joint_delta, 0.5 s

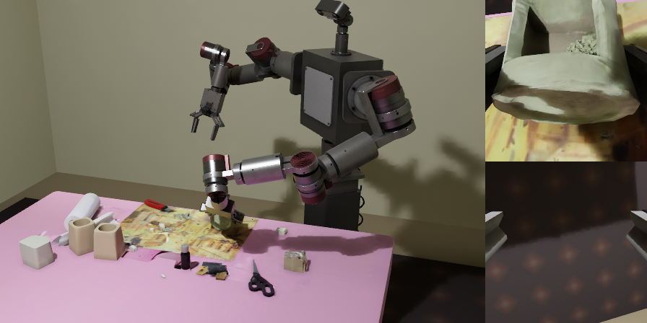R joints 135 -27 -88 -123 84 129 11, 312 -465 144, 30 1 -95, 65 -74 20, 82. L joints 23 77 -20 -30 -124 74 112, 407 89 39, -29 -74 -61, -83 51 -22, 71. Camera 946 1736 869, -33 -88 -34, -94 35 0

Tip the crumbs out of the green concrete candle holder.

L484446499413503496445458
